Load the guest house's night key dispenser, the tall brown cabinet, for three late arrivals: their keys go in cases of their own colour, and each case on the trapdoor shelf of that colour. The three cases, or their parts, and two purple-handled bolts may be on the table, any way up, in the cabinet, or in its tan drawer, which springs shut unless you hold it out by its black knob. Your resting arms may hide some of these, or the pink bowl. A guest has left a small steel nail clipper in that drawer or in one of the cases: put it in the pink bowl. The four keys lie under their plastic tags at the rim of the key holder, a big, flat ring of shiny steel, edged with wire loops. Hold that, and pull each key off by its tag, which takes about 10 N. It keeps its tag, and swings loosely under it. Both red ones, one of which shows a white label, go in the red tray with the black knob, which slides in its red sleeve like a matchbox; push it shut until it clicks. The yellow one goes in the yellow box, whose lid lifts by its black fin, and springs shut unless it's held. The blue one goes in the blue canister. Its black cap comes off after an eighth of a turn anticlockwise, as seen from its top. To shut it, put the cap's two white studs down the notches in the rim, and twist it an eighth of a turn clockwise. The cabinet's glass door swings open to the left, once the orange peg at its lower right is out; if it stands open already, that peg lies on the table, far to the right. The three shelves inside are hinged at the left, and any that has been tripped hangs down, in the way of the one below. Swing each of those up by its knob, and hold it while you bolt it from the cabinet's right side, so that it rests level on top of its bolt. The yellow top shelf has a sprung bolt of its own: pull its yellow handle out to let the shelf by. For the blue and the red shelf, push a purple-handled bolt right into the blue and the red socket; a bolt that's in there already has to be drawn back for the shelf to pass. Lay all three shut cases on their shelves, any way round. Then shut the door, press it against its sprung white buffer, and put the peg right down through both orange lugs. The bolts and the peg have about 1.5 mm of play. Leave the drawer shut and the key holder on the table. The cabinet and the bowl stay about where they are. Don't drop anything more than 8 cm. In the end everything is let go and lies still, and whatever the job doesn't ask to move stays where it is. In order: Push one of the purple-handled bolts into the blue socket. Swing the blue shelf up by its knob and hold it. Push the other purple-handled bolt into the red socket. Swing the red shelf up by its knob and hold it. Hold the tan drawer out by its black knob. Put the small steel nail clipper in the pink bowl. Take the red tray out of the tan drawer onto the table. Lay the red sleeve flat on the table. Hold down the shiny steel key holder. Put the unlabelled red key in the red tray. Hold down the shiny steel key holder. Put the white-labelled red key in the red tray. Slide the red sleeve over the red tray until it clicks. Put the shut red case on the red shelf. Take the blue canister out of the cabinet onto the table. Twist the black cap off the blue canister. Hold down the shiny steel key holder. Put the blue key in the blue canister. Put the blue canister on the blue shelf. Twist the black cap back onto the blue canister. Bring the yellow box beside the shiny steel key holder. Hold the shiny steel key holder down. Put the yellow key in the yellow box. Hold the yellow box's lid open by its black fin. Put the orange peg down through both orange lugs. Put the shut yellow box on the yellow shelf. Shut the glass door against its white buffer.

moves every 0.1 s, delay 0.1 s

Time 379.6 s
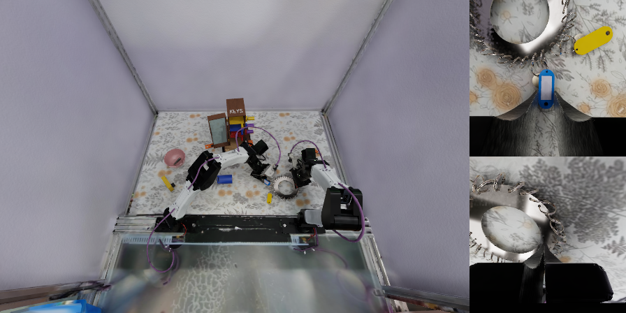C559 R575734346487597519595507529000 L537735353561567458440504420022

R517517480490497490500 L494497495498471503490
R517517480490497490500 L494498495498471503490
R517517480490497490500 L488498499498477503490
R517517480490497490500 L482498504498484504490
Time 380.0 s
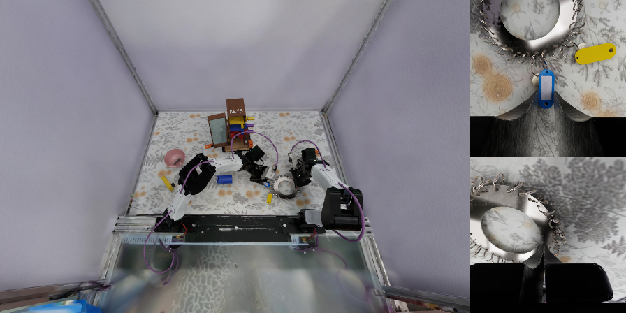C559 R575734346487597519595507529000 L536735350569567472460504409022

R517517480490497490500 L477498507498490504490
R517517480490497490500 L472499506498493504490
R517517480490497490500 L465499507498494505490
R517517480490497490500 L460500507497494506490
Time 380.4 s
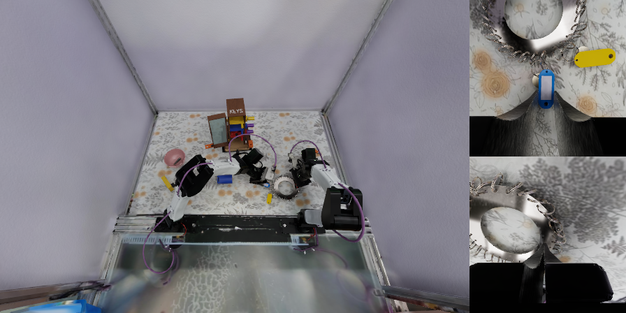C559 R575734346487597519595507529000 L536735349572565476464506407022

R517517480490497490500 L461500508497493507490
R518517480490498490500 L459500511497493508490
R518517480490498489500 L458500513497493509490
R519517480490498489500 L458501514497493509490
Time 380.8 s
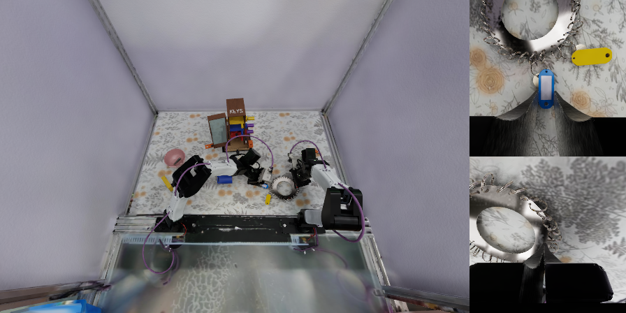C559 R575734346486597519595508530000 L533735347573563475463506407022

R519517480490498489500 L459502514497492510490
R520517480490498488500 L457503514497491511490
R520517479490498488500 L463501514499492508490
R520517479490498488500 L475500509501496505490
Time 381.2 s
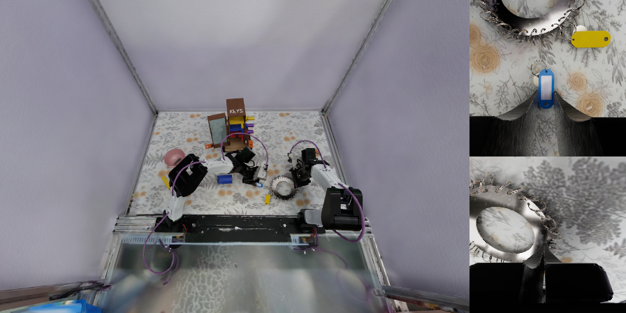C559 R574734346485597519595509530000 L525735349571566475467500406022

R520517479490498488500 L479500506502497504490
R520517479490498488500 L482499507502497504490
R520517479490498488500 L483499507502497504490
R520517479490498488500 L486499508502497504490
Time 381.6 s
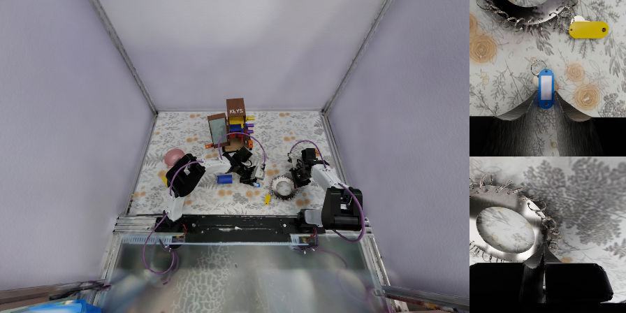C559 R574734346485597519595509530000 L522735349571566475467499405022

R520517479490498488500 L487499508502497503490
R520517479490498488500 L487499508502497503490
R520517479490498488500 L487499508502497503490
R520517479490498488500 L487499508502497503490
R520517479490498488500 L487499508502497503490
R520517479490498488500 L487499508502497503490
R520517479490498488500 L487499508502496503490
R520517479490498488500 L487499508502496503490
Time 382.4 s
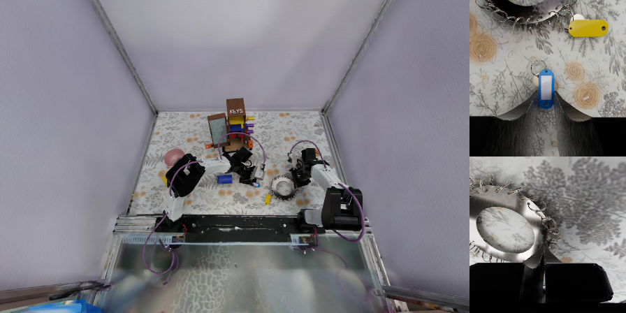C559 R574734346485597519595509530000 L522735349571566475467500406022

R520517479490498488500 L487499508502496503490
R520517479490498488500 L488499508502496503490
R520517479490498488500 L489499508502497503490
R520517479490498488500 L489499508502497503490
R520517479490498488500 L489499508502496503490
R520517479490498488500 L489499508502496503490
R520517479490498488500 L489499508502496503490
R520517479490498488500 L489499508502497503490
R520517479490498488500 L489499508502497503490
R520517479490498488500 L490499508502497503490
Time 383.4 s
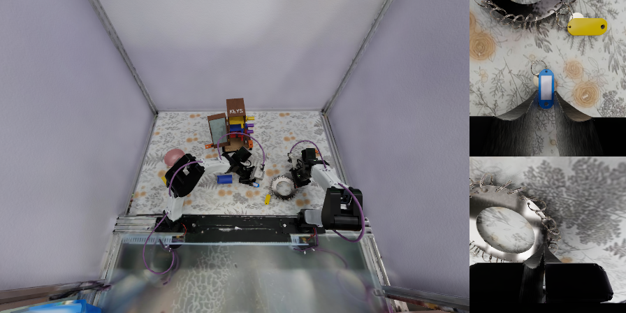C559 R574734346485597519595509530000 L521735349570567475467499406022

R520517479490498488500 L491499508502497503490
R520517479490498488500 L492499507502497503490
R520517479490498488500 L492499507502497503490
R520517479490498488500 L492499508502497503490
R520517479490498488500 L492499508502497503490
R515510487493498491500 L482488505504496497490
R510504495497498494500 L472477504506495492490
R505498502500499496500 L464467502507494487490
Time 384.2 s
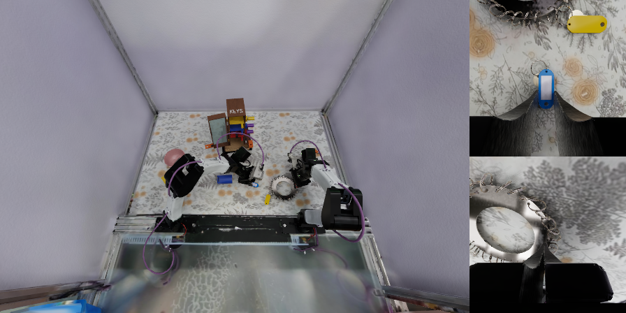C559 R574734346485597519595509530000 L519735349571567476468499405022

R500485505501499499500 L464451504509495480490
R496473508503499501500 L468437504512496473490
R496459507503499501500 L473438507513498471490
R496448506503499501500 L477445509513499472490
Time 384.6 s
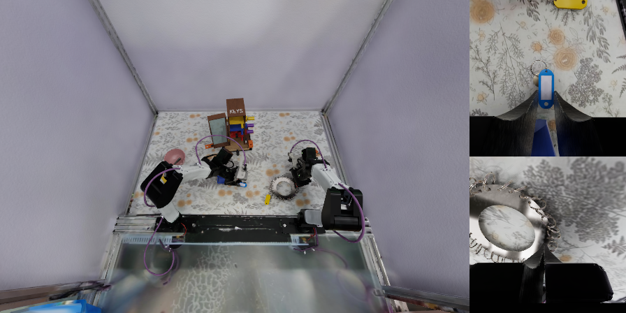C559 R575731346486597519595508530000 L502727346579560485478505403022

R497445500 L481455512511501475490
R488464494500495504540 L476473513507500482490
R479484490500491507540 L470483514504499487490
R471499489501488510540 L467489514503498490490
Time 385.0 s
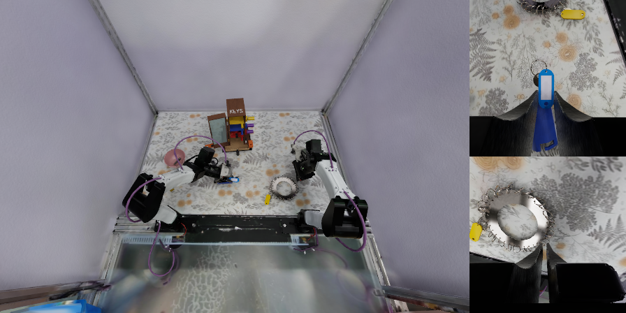C559 R574718349485596525595506531022 L493718349589545493485514402022

R466503494503486512528 L464491511501497495490
R464503497505485513524 L461491506499497499490
R465500504508485513513 L460490504498497501490
R465497507510485513500 L460493502497497502490
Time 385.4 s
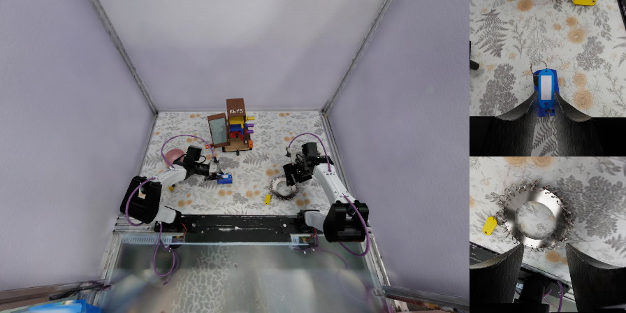C559 R567719347475594524591514539065 L480719353590544500494512401022

R466496508511485513500 L461495503496497502490
R465496508511485513500 L461499501496498502490
R471496507509487510500 L471499500497499501490
R471496507509487510500 L471502500496500501490
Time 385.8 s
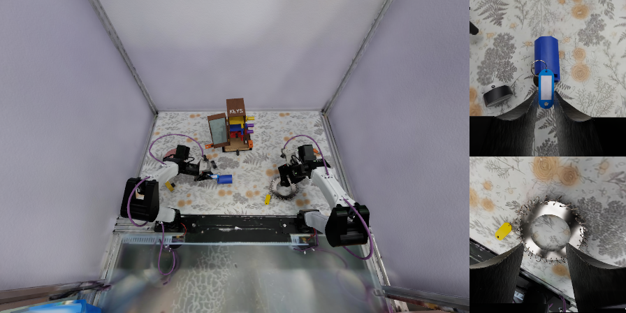C559 R559720348463589528585520550065 L466721354587549504501506400022

R470496508510487511500 L469502500497500501490
R467497507510486512500 L462503504497498502490
R472496506509487511500 L470501504
R467495508511485513500 L483498501
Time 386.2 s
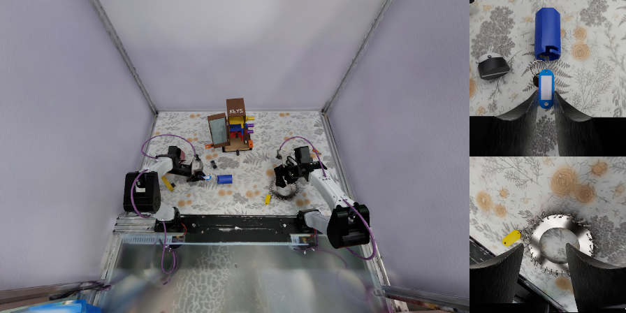C559 R552720348454584529578523558065 L455724354586551505505500400022

R461496508513483515500 L494496501502503500490
R453497508514480517500 L498494504502502500490
R449496509515478518500 L498494507
R448493512517478519500 L497494508
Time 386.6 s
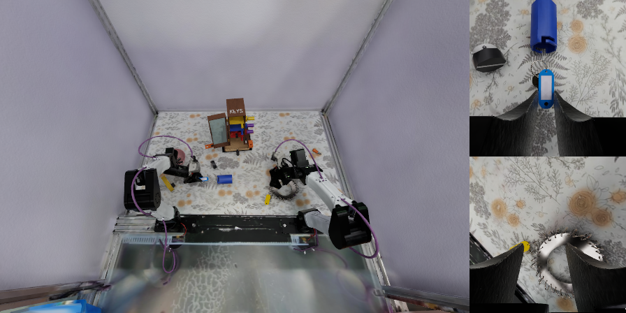C559 R543722349442576529568525569065 L453725352586551503504499400022

R447493512517478520500 L497495508
R447492511518478521500 L497495508
R447490511518478521500 L497495508
R447489511518479521500 L497495508
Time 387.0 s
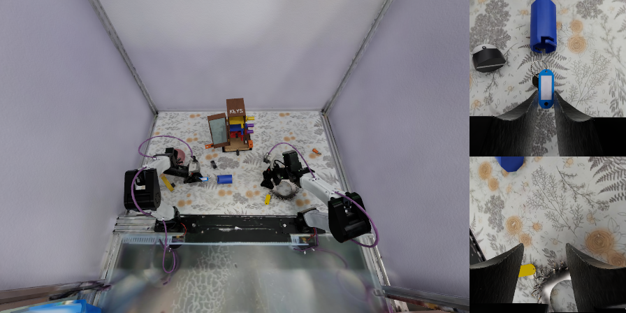C559 R530723351426563526551526582065 L453725352586551503503499400022

R447487511518479521500 L497495508
R447487509519479522500 L498495507
R448486508519479522500 L499497504
R447483509520478523500
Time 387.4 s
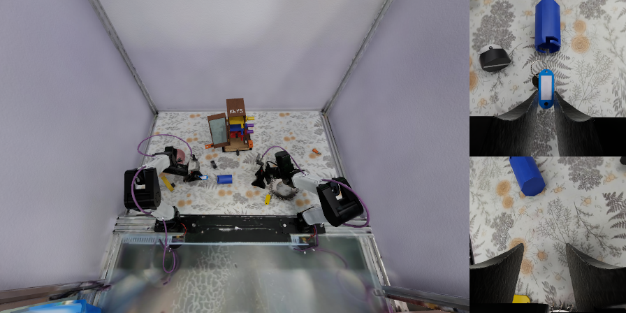C559 R517725353414547519532521592065 L453724354586551504504501400022

R447478511521479523500
R459476510518483519500
R461475509518484518500
R463474509517485517500
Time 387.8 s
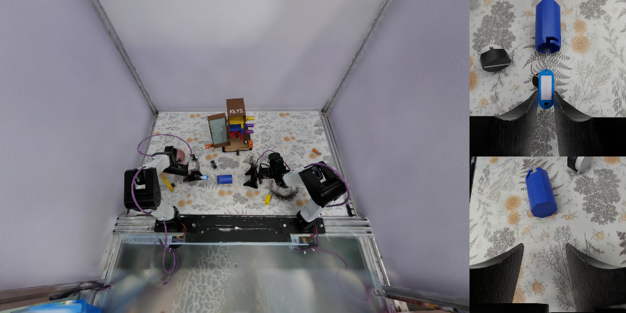C559 R506726355406533510515515598065 L453723354586551503504501400022

R464480507516485516500
R473484503511488512500
R478487502510491510500 L500500500
R480488502509493508500 L500501498
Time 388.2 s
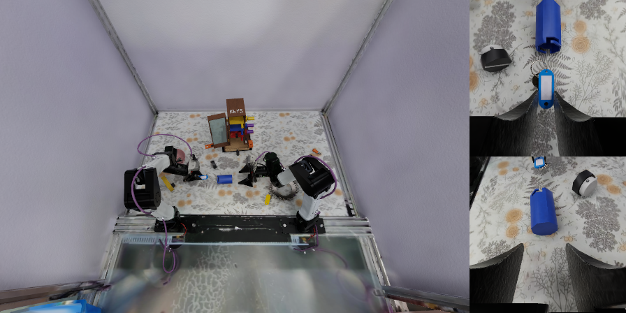C559 R499725356403522503505508600065 L453723354586551504504501400022

R480492502507493507500 L500501498
R482495501506494505500 L500501497
R483495502505494505500 L500501497
R484496501505495505500 L500502496
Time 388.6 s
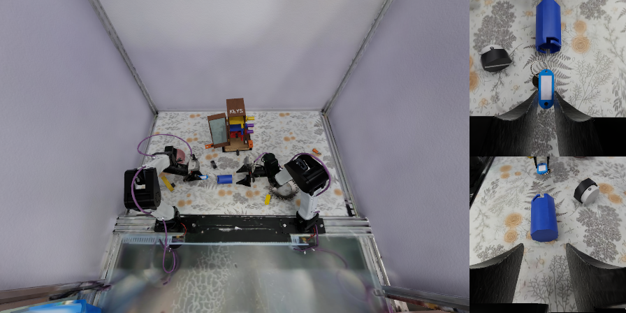C559 R496726356402519501502505600065 L453723354586551504504501400022

R484497501505495505500 L501502496
R486496501505495504500 L501502495
R488493501505496504500 L501502495
R489491502505496504500 L501502495
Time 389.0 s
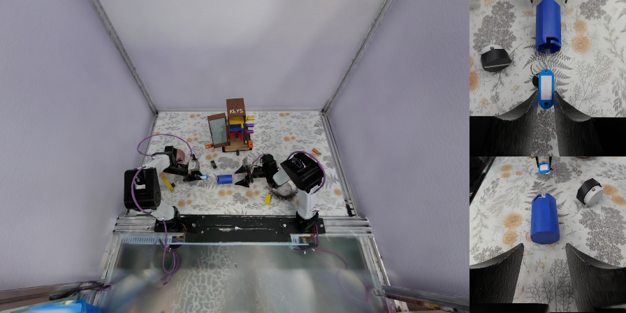C559 R494727356402518500500504600065 L453723354586551504504501400022

R490492502504496504500 L501502495
R490493501504496503500 L500502495
R491494501503496503500 L500502495
R491493501503496503500 L500501497
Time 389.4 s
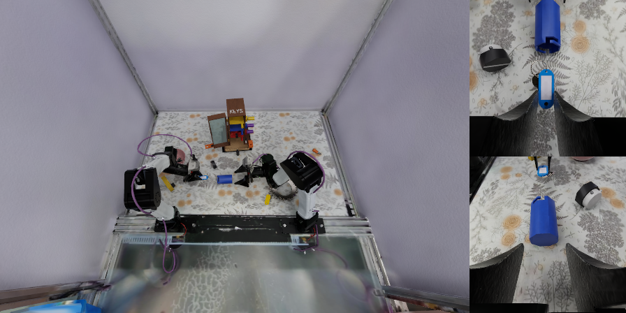C559 R494727356401517500500503600065 L453724354586551503504500400022

R491493501503496503500 L500500498
R491494501503496502500 L500500498
R491494501503496502500 L500500498
R491494500503497502500 L500500498
R492495500503497502500 L500500498
R492495500503497502500 L500500498
